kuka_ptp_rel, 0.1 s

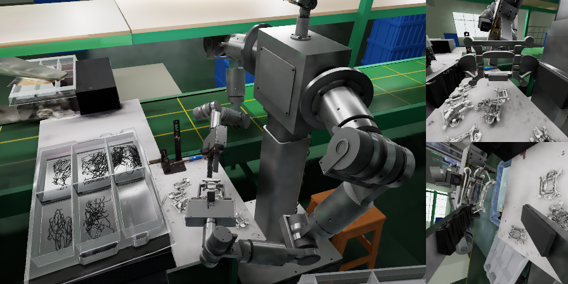R joints 99 -101 -105 -107 20 73 33, 285 49 191, 35 80 -49, 16 -56 -81, 57. L joints 68 91 -94 -87 -83 100 69, 315 125 184, -36 -93 -1, -93 36 1, 79. Camera 608 947 985, -28 -78 -56, -94 34 0

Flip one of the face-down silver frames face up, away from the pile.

R: PTP_REL {A1 0.09, A2 0.51, A3 -0.26, A4 0.08, A5 0.36, A6 -0.32, A7 0.40}
R: GRIP(57.5)
L: GRIP(68.2)
